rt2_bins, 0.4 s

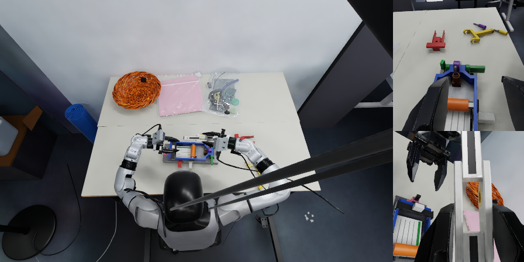R 286 -72 293, 36 91 -18, 75 -17 64, 27. L 300 49 203, -3 -97 -26, -100 3 0, 42. Camera -104 -33 1046, 49 -1 -87, -5 -100 -2

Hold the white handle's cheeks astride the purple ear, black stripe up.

0 128 137 107 154 174 152 215 127 128 127 128 128 127 120
